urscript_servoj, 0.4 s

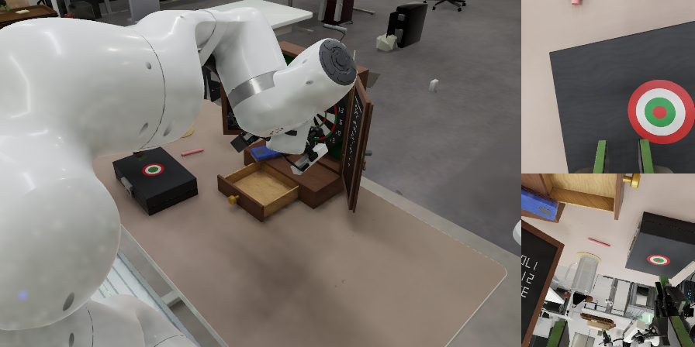R joints 8 -31 12 -142 58 124 72, 402 -115 286, 13 71 -69, -96 -7 -26, 72. L joints -1 -52 -45 -165 -16 130 -13, 297 241 111, 30 22 -93, -13 -96 -26, 26. Camera -81 -697 720, 54 61 -58, 75 -66 0
servoj([0.1365, -0.5385, 0.2106, -2.4740, 1.0153, 2.1691, 1.2568]) # right
rq_move(31) # right
servoj([-0.0185, -0.9047, -0.7770, -2.8713, -0.2758, 2.2675, -0.2290]) # left
rq_move(173) # left

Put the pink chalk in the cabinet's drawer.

rq_move(30) # right
servoj([0.0629, -0.7821, -0.6844, -2.8683, -0.2652, 2.4314, -0.0856]) # left
rq_move(174) # left
